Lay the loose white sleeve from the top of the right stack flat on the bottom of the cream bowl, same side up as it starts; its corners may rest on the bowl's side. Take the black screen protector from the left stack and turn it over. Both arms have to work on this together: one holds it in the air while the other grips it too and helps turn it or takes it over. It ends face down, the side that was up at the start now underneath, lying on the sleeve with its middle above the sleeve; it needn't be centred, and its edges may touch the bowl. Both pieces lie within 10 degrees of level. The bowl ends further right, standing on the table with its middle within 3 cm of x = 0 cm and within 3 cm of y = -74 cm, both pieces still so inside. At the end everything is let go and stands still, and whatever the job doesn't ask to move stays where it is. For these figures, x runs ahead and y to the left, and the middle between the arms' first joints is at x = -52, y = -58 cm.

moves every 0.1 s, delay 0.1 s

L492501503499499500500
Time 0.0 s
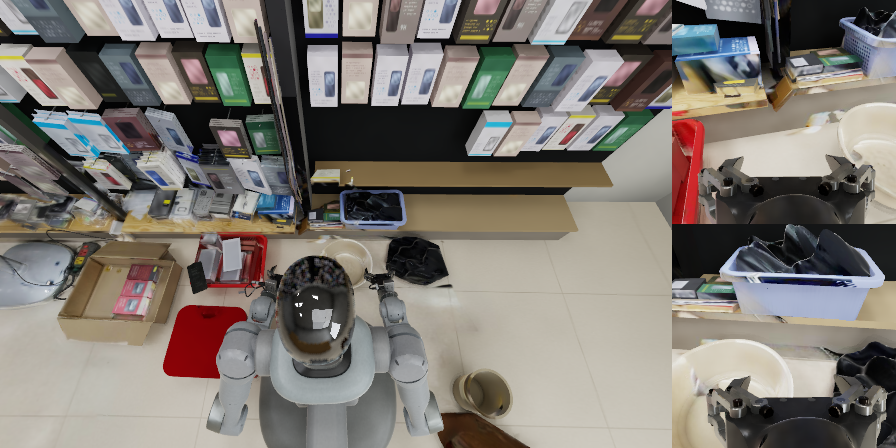C561 R548838384492558581599499511097e569787234 L444841383515559580598501481097e416786235

L483501506499498500500
L463502513498495499500e481500512
L448505516496492499500e475501518
L438505520495491501500
L441505520495492500500
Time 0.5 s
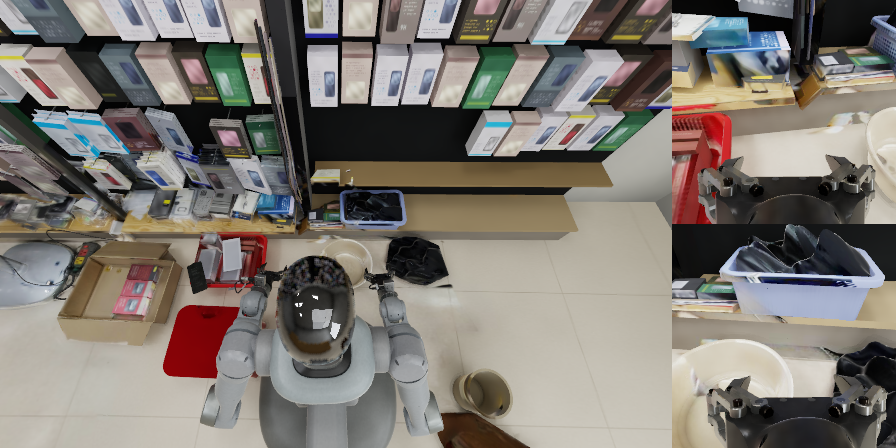C561 R548838384492558581599499511097e569787234 L429842388509562578599499489097e409786240

L440505520494492500500
L439506519492492500500e468497530
L440505520491492500500e430474538
L438505519490492502500
L440509517488493502500
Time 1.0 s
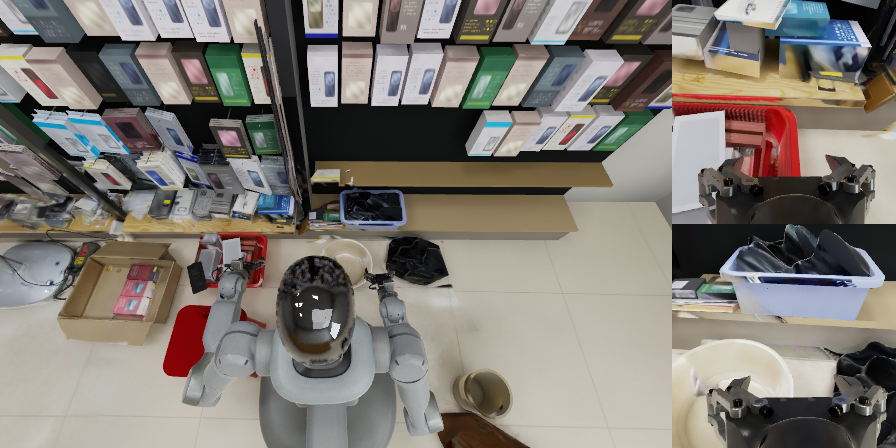C561 R548838384492558581599499511097e569787234 L399843398500572570600497504097e391782255

L443512517486492500500e440451553
L440517517485492502500e450450558
L441523515485493502500
L455529509487494501500
L465529506489494501500e491479542
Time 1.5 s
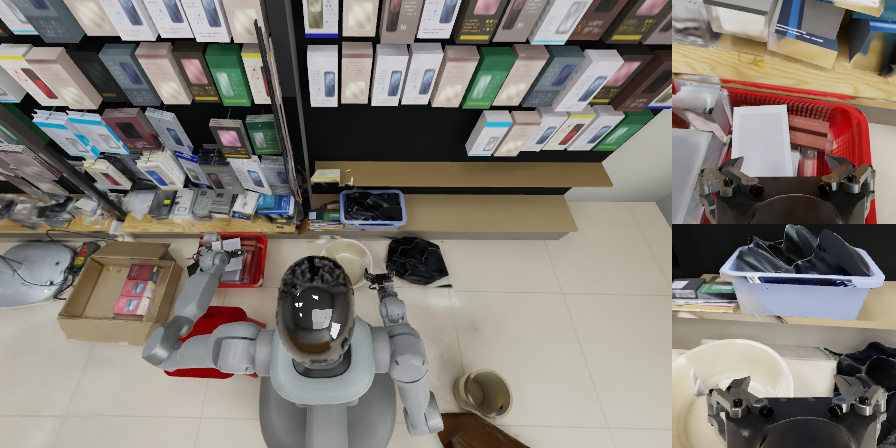C561 R548838384492558581599499511097e569787234 L373850406493586551599499517097e366762280

L482524502493497500500e495486528
L485515500497499501500
L493509499
L498504500
hold
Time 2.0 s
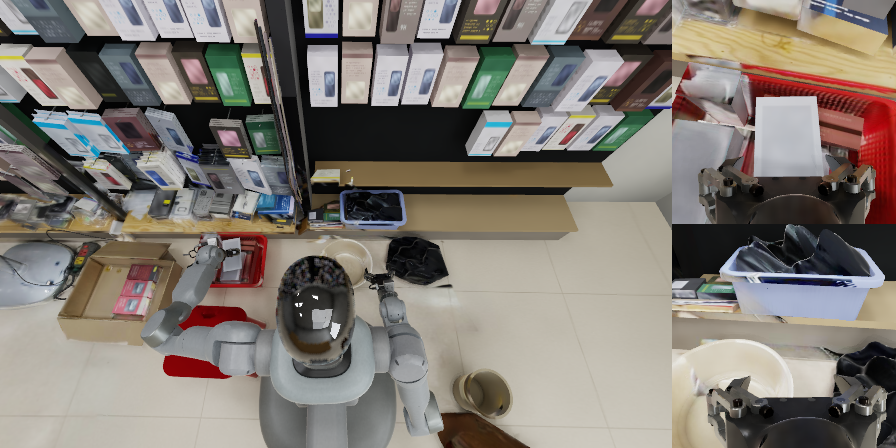C561 R548838384492558581599499511097e569787234 L366858407491590543598500520097e364757291

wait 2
L502507501
L503512502
L504514501
L501509501e498492511
L500507501e495488511
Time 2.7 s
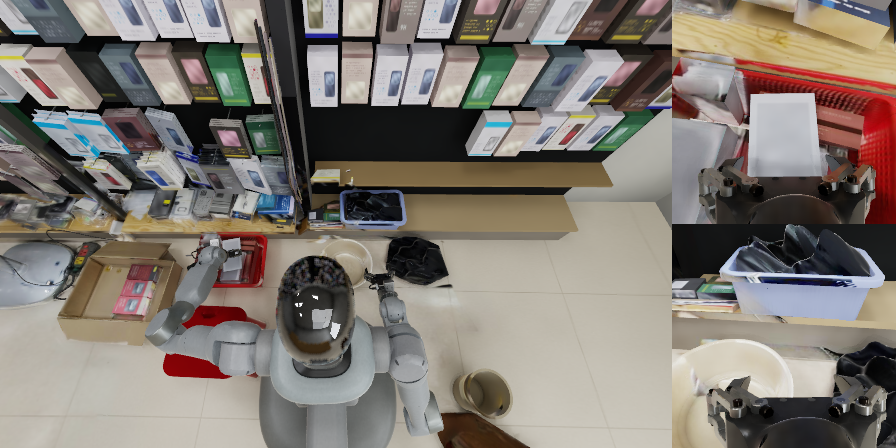C561 R548838384492558581599499511097e569787234 L367862408492590543598499520097e366759292

L496506499
L498509498
L500506499
L500505500e498493508
L499505501e497491510
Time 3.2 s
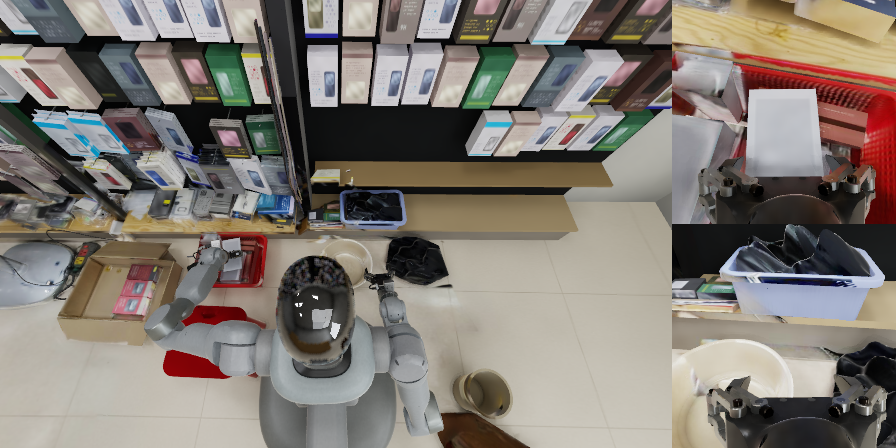C561 R548838384492558581599499511097e569787234 L367865408491590543598500520097e365756295

L497505499
L498504498
hold
Le499497504
Le499497504
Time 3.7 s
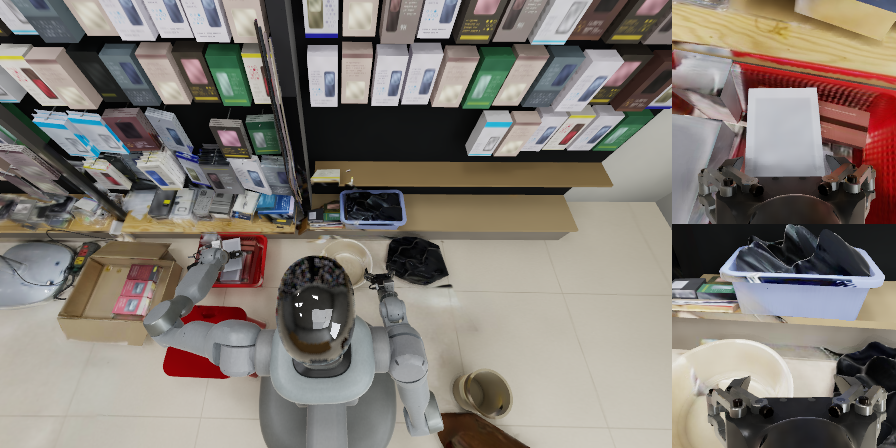C561 R548838384492558581599499511097e569787234 L367867408491590543598500520097e364754297

hold
hold
L500501499499500500494
L500501500499500500494
L499501500499500500488
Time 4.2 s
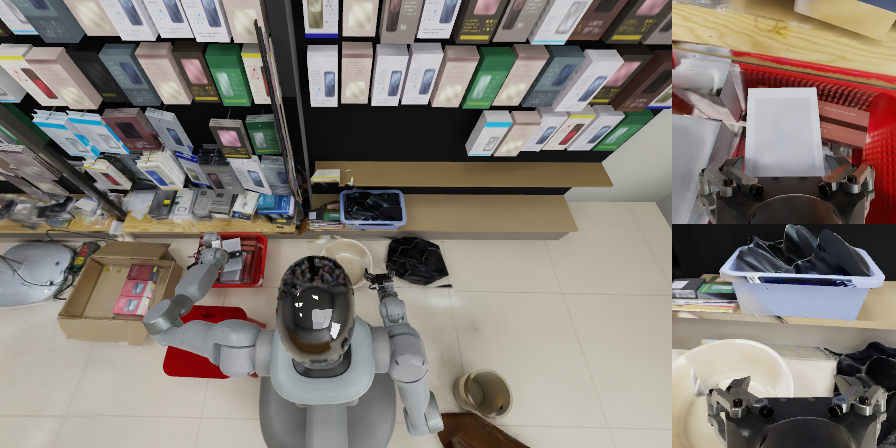C561 R548838384492558581599499511097e569787234 L367867409491590543598500520095e364753298

L498501499500499500489
L497501499500499501491
L497501499500500501494
L497501499500500501494
L498501499500500501504
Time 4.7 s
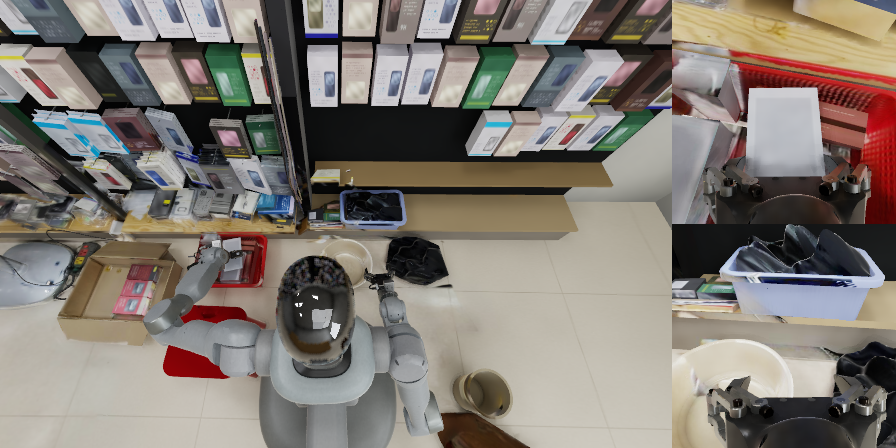C561 R548838384492558581599499511097e569787234 L368867409492590543598499520091e364753298

L498501498
L497501498
L498501498
L498501498
L498501498
L498501498
L498501498
L498501498
L498501498
L498501499
L498501499
L498501499
L498494499
L498488499
L504466500
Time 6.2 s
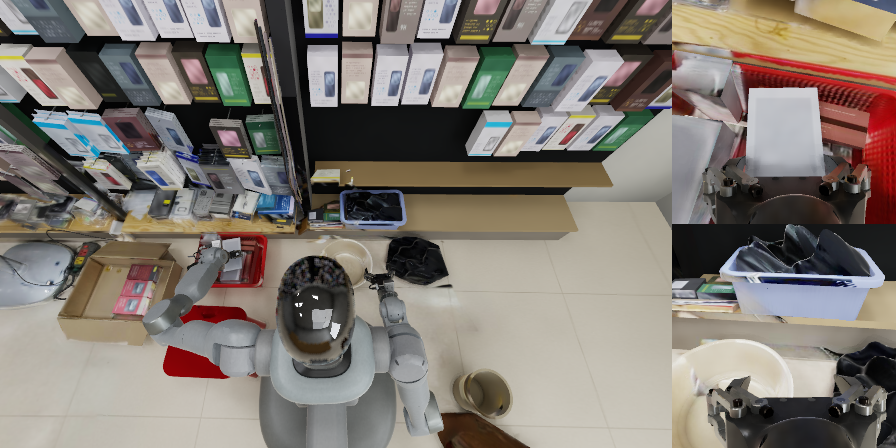C561 R548838384492558581599499511097e569787234 L366866408490590542598501521091e363752297

L515446504
L514459508e489477497
L512484507e496489502
L509500501
L506498503
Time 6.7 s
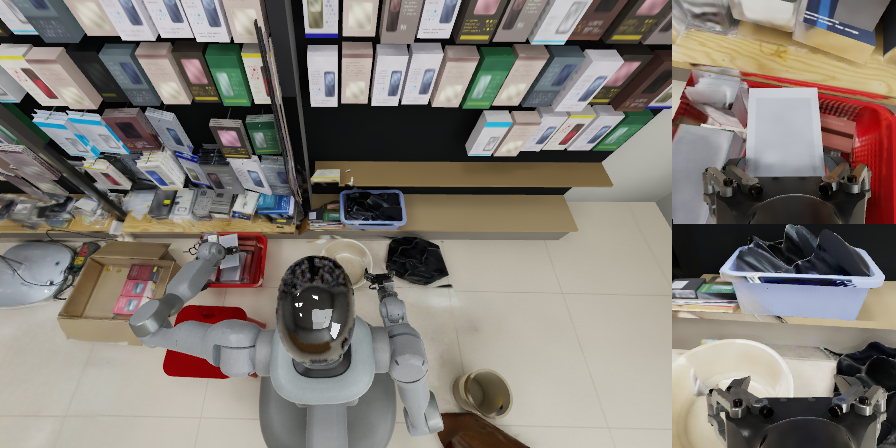C561 R548838384492558581599499511097e569787234 L367853407490590542598502521091e359745295

L506497504
L505497504
L505497504
L505497504
L505497504
L505497504
L505498503
L503498502
L502499501
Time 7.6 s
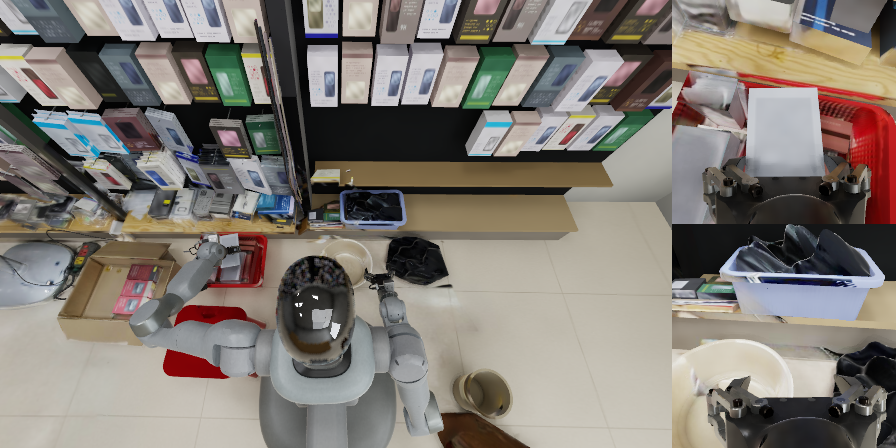C561 R548838384492558581599499511097e569787234 L368852408490590542598501521091e359745295

L502499501
L502499501
L501499501
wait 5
L510497500
L519495500501502500500
L543494499503505500500
L559495495503506501500
L572498494503507500500
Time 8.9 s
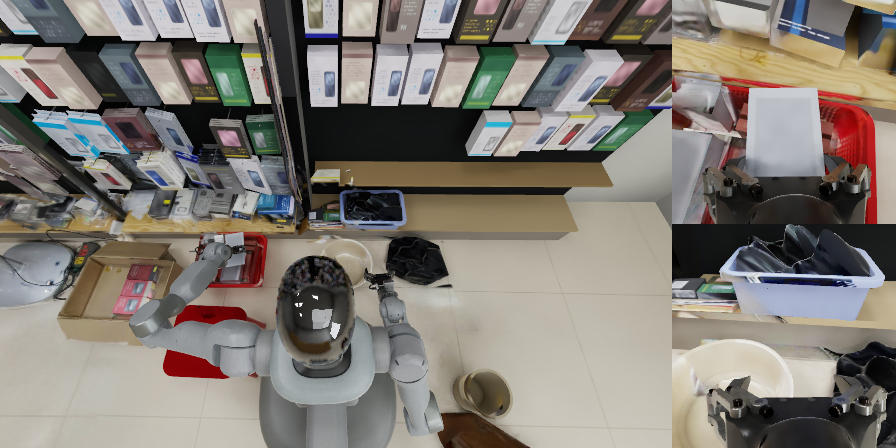C561 R548838384492558581599499511097e569787234 L378850408491589545598501518091e360745295

L574501494503507499500e507511508
L571504493503507500500e510514511
L570504494502507500500
L570505494502507499500
L568504495502507499500
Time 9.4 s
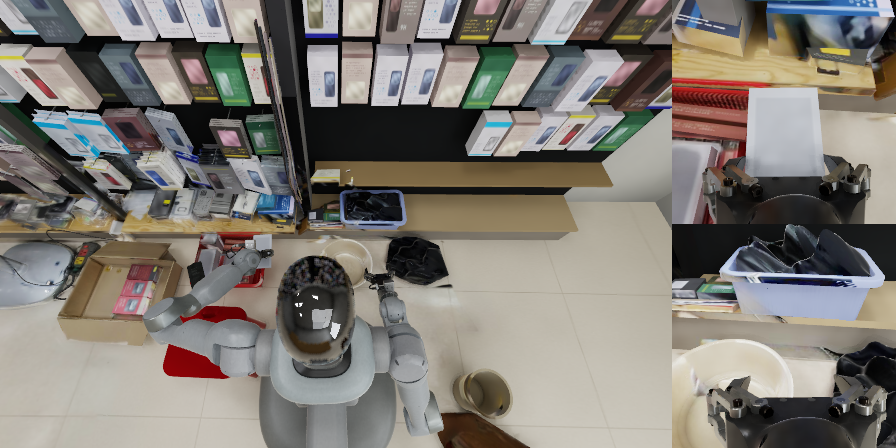C561 R548838384492558581599499511097e569787234 L413851406496586550600501507091e365753300

L568504494501507500500
L569504495501507500500
L568504495500507500500
L566505494499506500500
L567504496499506500500
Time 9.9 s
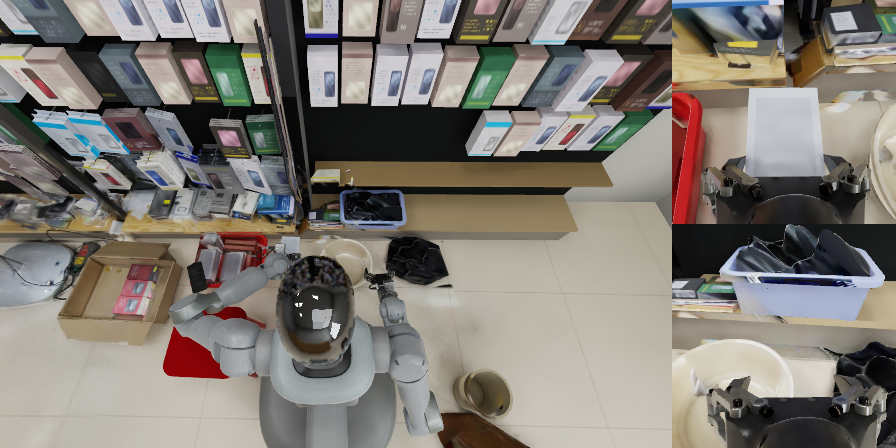C561 R548838384492558581599499511097e569787234 L447853404502586552600500495091e377766308

L565506495498506500500
L564506496498506501500e537514528
L563506496497506501500e539510530
L563507496497506501500
L562510496497506502500
